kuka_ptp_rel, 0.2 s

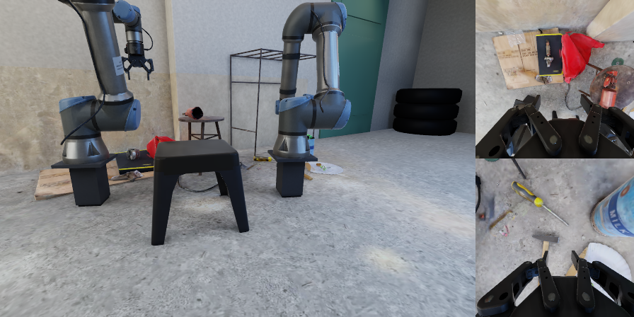R joints -100 -114 -140 -10 100 -31, 385 -557 98, 13 15 -98, 36 -93 -9, 52. L joints -88 -71 -108 -91 90 -22, 361 280 482, 0 0 -100, 40 -92 0, 84. Camera -930 -75 416, 96 -10 -26, -11 -99 0

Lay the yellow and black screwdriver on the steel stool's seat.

R: PTP_REL {A1 3.33, A2 -1.86, A3 2.55, A4 0.01, A5 3.13, A6 -10.55}
R: GRIP(51.8)
